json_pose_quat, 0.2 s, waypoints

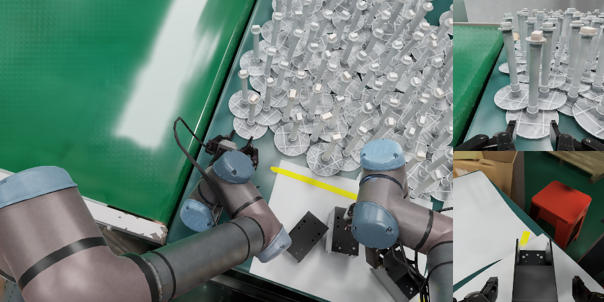R 350 -404 109, -43 -39 -82, -67 74 0, 87. L 625 -23 39, 83 -22 -50, -26 -97 0, 44. Camera 154 -44 1099, 38 5 -93, 13 -99 0
{"right": {"position": [0.350, -0.404, 0.109], "rotation": [0.283, 0.342, -0.890, 0.108], "gripper": 0.087}, "left": {"position": [0.625, -0.023, 0.039], "rotation": [0.065, 0.859, -0.113, 0.494], "gripper": 0.044}}

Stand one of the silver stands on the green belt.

{"left": {"position": [0.645, -0.029, 0.028]}}
